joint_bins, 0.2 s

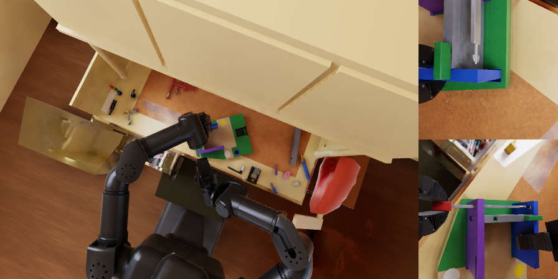R joints 64 -161 -56 -120 -144 8 -42, 394 68 94, 37 33 -87, 60 -80 -5, 14. L joints -101 19 -107 -62 -105 -61 28, 587 114 68, 15 -22 -96, 81 59 -1, 12. Camera 413 46 1126, 11 4 -99, 38 -93 0

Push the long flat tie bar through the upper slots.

128 127 128 129 128 128 128 0 128 128 128 128 128 128 128 0
